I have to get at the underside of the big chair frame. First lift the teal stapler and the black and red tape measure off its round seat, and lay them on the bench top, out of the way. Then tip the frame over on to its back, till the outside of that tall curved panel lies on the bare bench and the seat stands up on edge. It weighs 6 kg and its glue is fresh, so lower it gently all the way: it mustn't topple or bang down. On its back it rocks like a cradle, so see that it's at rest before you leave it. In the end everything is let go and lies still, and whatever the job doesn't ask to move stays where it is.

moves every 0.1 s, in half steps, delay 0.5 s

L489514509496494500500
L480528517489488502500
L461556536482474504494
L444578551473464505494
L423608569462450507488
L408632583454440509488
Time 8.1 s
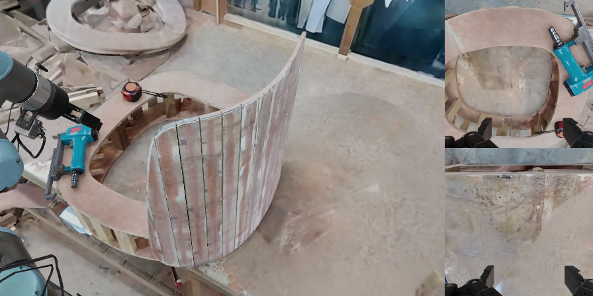C550 R636676294521588542414497550087 L416674418525588541413502548088

L395648593448432511485
L388656600445426510487
L392650595448430511484
L399640588450434510487
L416616573459446509491
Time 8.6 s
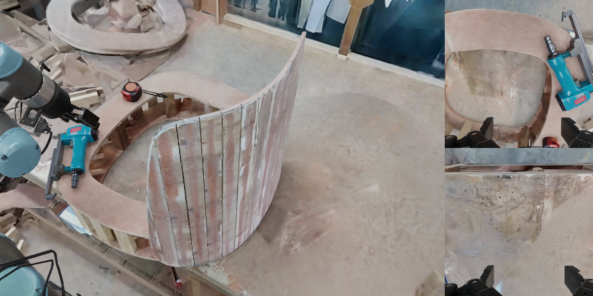C550 R636676294521588542414497550087 L408685425516593533405505532082

L431594559466456507494
L452564541477470505500
L471540525487480501500
L485520514494490501500
L493510507497494499500
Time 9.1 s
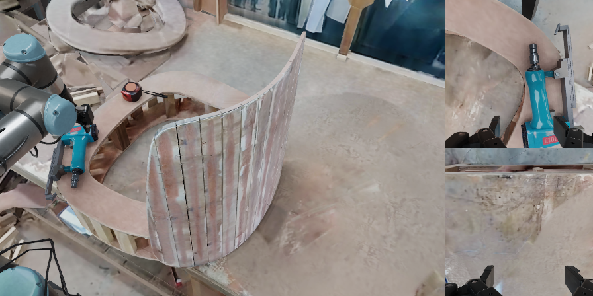C550 R636676294521588542414497550087 L393707439502600509400503496065

L498504504
hold
hold
hold
hold
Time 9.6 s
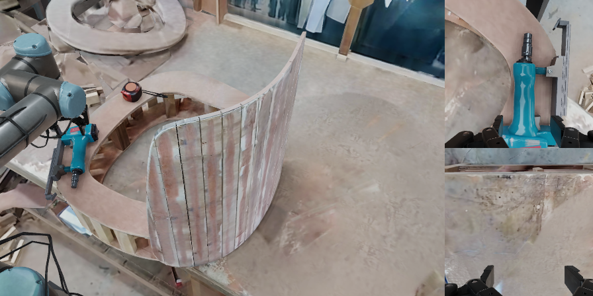C550 R636676294521588542414497550087 L387715444500600500401500483063

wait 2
L500514500
L499530498
L499558498
L498582497498502501500
L499596498
L499604498
L499594498
L498582497
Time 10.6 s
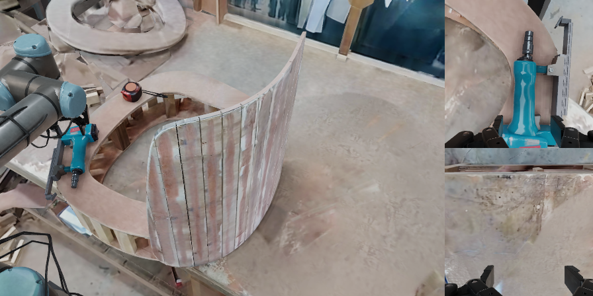C550 R636676294521588542414497550087 L387717445501600500402501482063

L498562497
L498544497
L498530497
L499520498
L499512498500502500460
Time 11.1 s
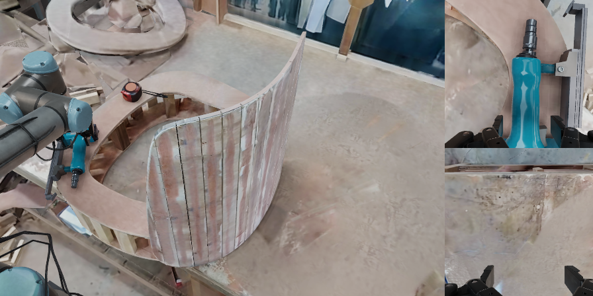C550 R636676294521588542414497550087 L387731445500600500401500483063

L499508498500502500460
L499506498500500500460
L498504497
L498504497498500501460
L498502497498500501460
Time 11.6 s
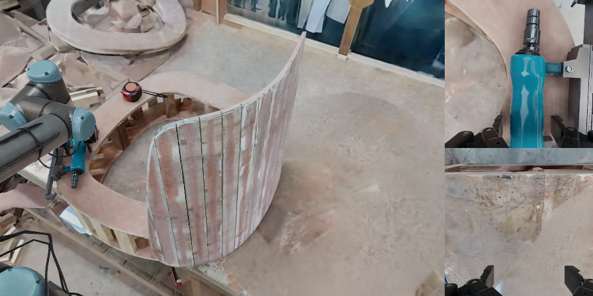C550 R636676294521588542414497550087 L387736445500600500401500483063

L498502497498500501460
L498502497498500501460
L498502497
L498502497
L498502497
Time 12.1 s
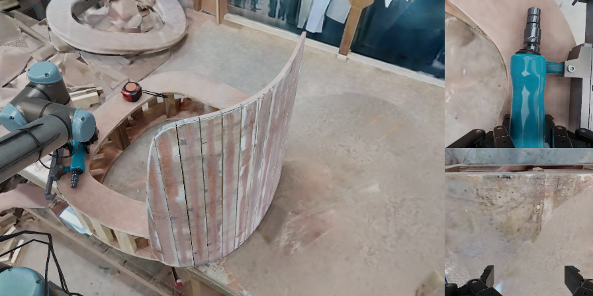C550 R636676294521588542414497550087 L387736445501600500401501483044

L498502497
L498492497
L498482497
L498462497
L500444500
L499436503
L499438503
L499454503
L499468503
L501480502
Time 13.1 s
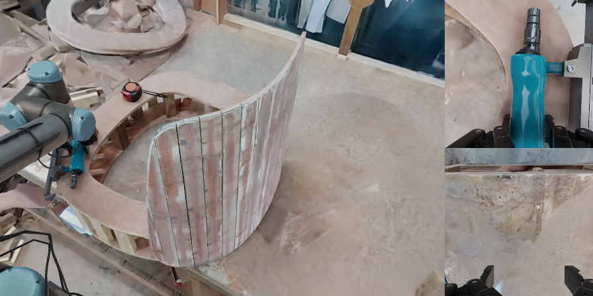C550 R636676294521588542414497550087 L387734444500600499401500483044

L501486502
L501490502
L501492502
L501496502
hold
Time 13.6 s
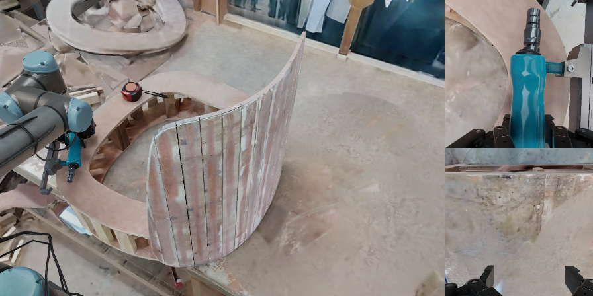C550 R636676294521588542414497550087 L387728444500600499401500483044

hold
hold
hold
L487502513500496500490
L472502527500492500490
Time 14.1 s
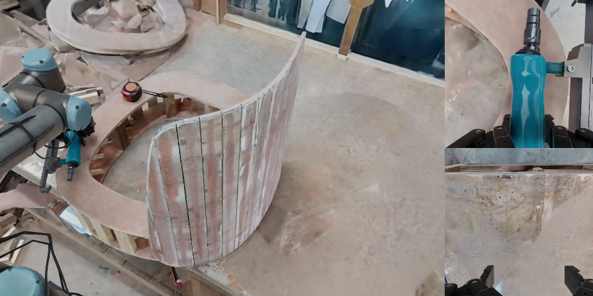C550 R636676294521588542414497550087 L387726444500600499401500483044

L446500554500486500490
L425500577500480500490
L398498605500472500490
L376498626500466500490
L358498644500462500490
L347498653500460500490
L346504654500458500490
L347510653500458500490
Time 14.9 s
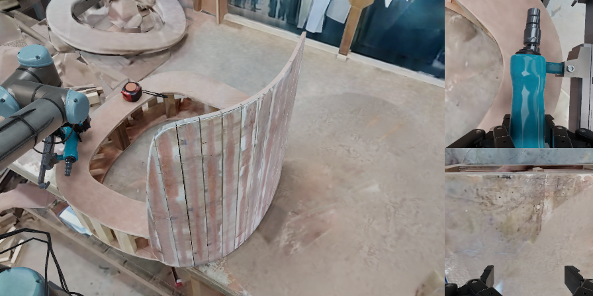C550 R636676294521588542414497550087 L380726451500600500403500477044

L362532634498464501490
L377552620498468501490
L406588591498476501490
L429616567500482500490
L454648543500488500490
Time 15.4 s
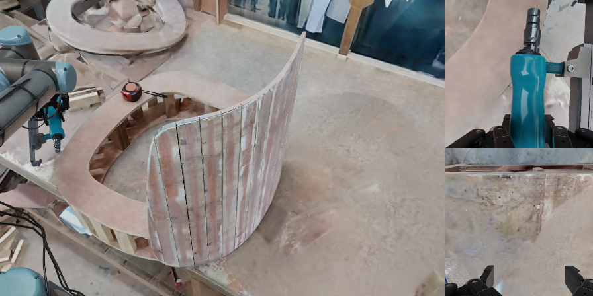C550 R636676294521588542414497550087 L359725474500600500409500458044

L471670525500492500490
L485678509
L492678502
L494660499
L498644497
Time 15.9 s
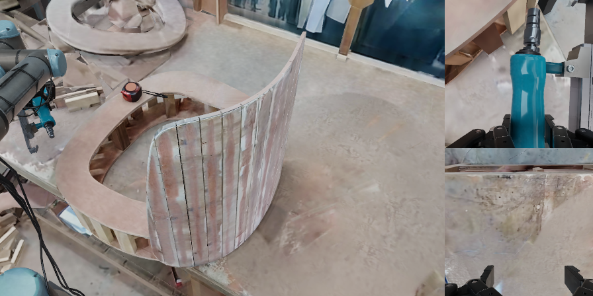C550 R636676294521588542414497550087 L344736489500600500416500446044

L497616495
L497592495
L497568495
L498550497
L498534497500500500517
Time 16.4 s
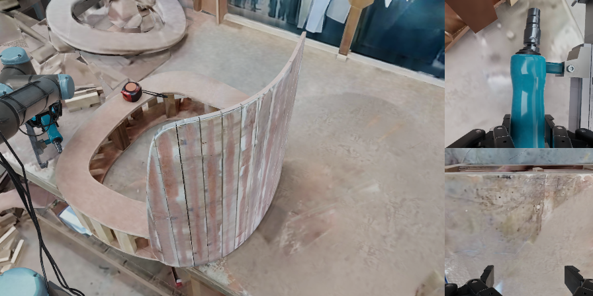C550 R636676294521588542414497550087 L343761491500600500417500444044

L498522497500500500517
L498514497500500500517
L498508497497500499517
L498506497497500499517
L499506494
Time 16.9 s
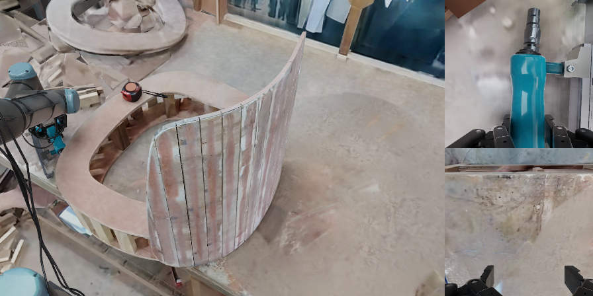C550 R636676294521588542414497550087 L343772491500600500417500444044

L500504496
hold
hold
hold
hold
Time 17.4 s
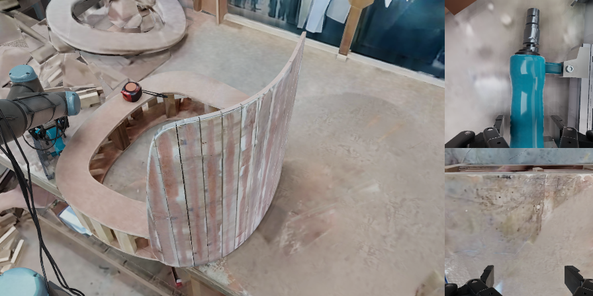C550 R636676294521588542414497550087 L342774491500600500417500444061

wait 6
L501484502
L500468500
L500436500
L500408500
L500370500
L500338500
L500310500
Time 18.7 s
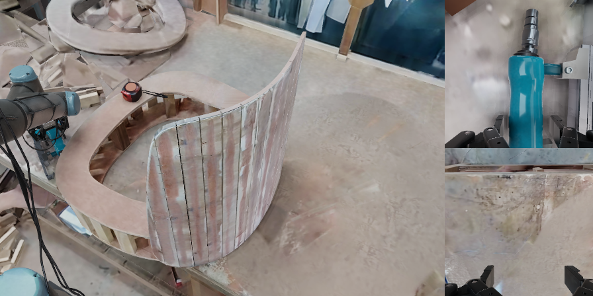C550 R636676294521588542414497550087 L342773490500600499417500444061

L500292500
L510292501500504500500
L521296504500508500500
L551322511500518500500
L576346517500526500500
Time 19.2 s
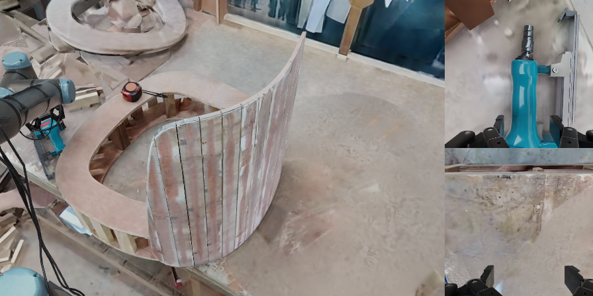C550 R636676294521588542414497550087 L342756491500600499417500444061

L614384529500540500508
L646416539500550500508
L675446547500562500513
L697466553500568500513
L709482557500572500513
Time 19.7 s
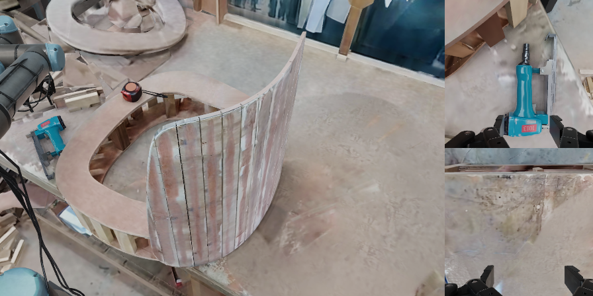C550 R636676294521588542414497550087 L346727492500600500415500448061

L717490559500574500510
L717494559500576500512
L717496559500576500510
L702496554498570501512
L685498548498564501510
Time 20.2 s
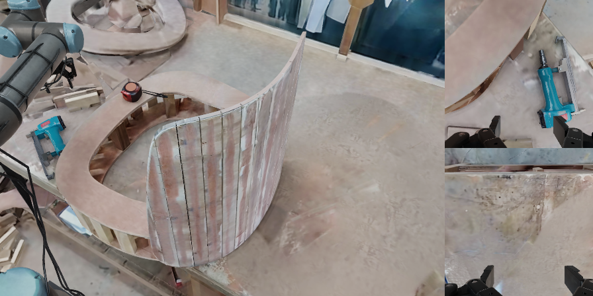C550 R636676294521588542414497550087 L370716499500600500403500475071

L652498540498552501507
L623500532498544501505
L584500521500530500500
L552502512500518500500
L528502507500510500500
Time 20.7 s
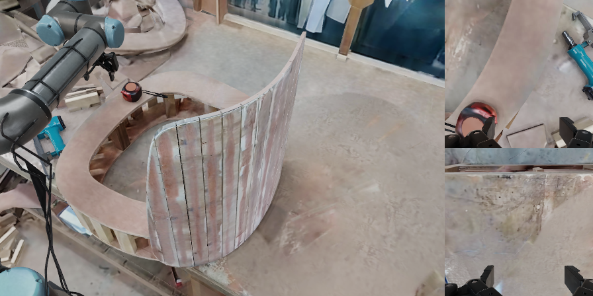C550 R636676294521588542414497550087 L402714508500600500401500513084

L514504503
L507504500
L503504501
hold
hold
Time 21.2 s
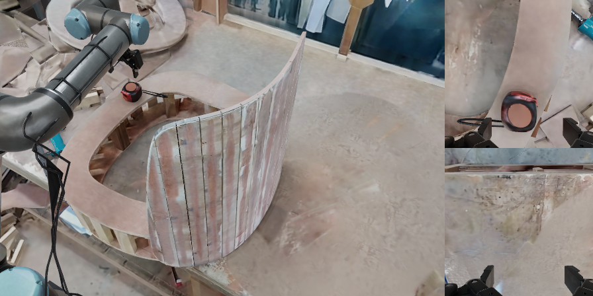C550 R636676294521588542414497550087 L416714512500600500405500530088

hold
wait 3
L500514500
L501530502
L501556502
L501580502
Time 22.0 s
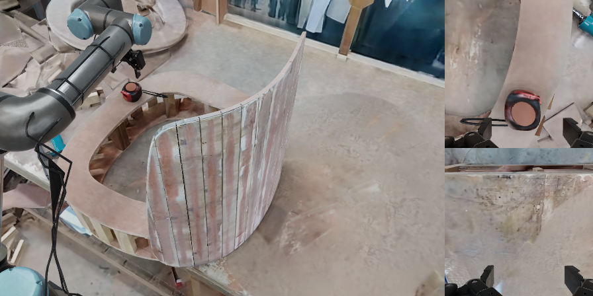C550 R636676294521588542414497550087 L417714512500600500405500531088

L503596501
L503604501
L503594501
L503582501
L502560499
L500544500
L500528500
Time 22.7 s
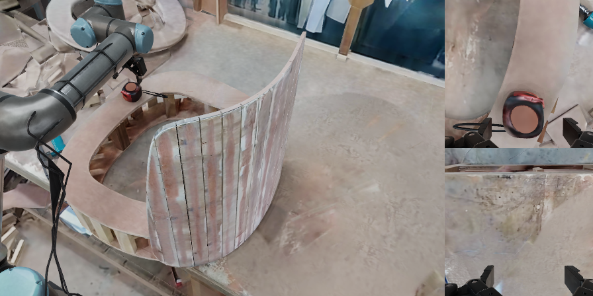C550 R636676294521588542414497550087 L417724512500600500405500531088

L500518500
L500512500500500500460
L500508500500500500460
L500504500500500500460
hold
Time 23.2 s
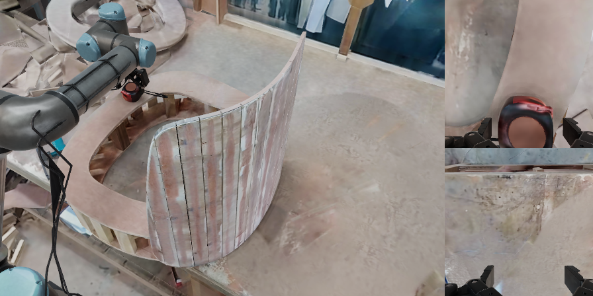C550 R636676294521588542414497550087 L417734512500600500405500531088

L499500498500500500460
L499498498500500500460
L500498500500500500460
L500498500500500500460
hold
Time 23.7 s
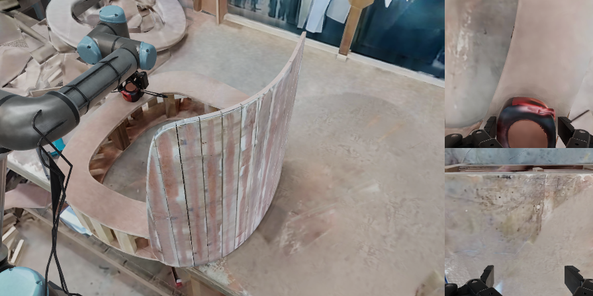C550 R636676294521588542414497550087 L417736512500600500405500531070

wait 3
L499488498
L499478498
L499458498
L500440500
L501432502
L501434502
L501448502
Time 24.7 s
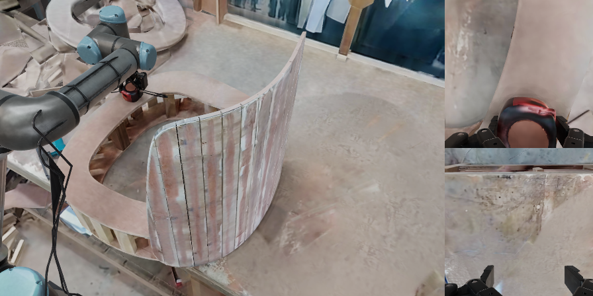C550 R636676294521588542414497550087 L417736512500600500405500531070

L500464500
L500474500
L500482500
L500486500
L501488502
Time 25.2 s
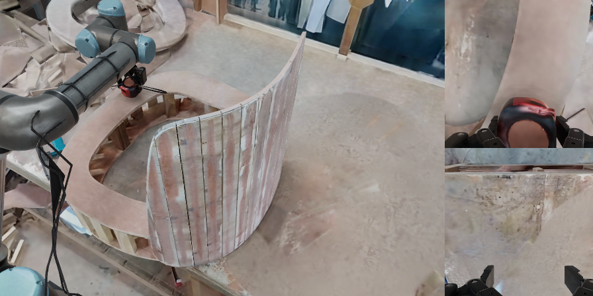C550 R636676294521588542414497550087 L417729512500600499405500531070

L501490502
L501492502
L500496500
hold
hold
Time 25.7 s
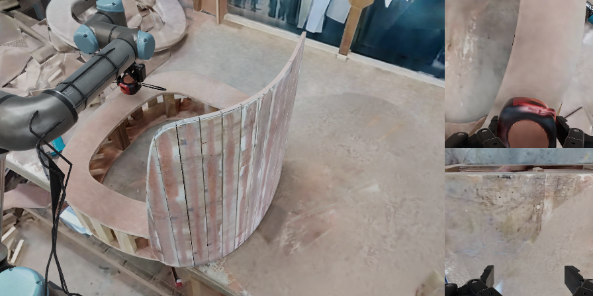C550 R636676294521588542414497550087 L417727512500600500405500531070

hold
hold
hold
hold
hold
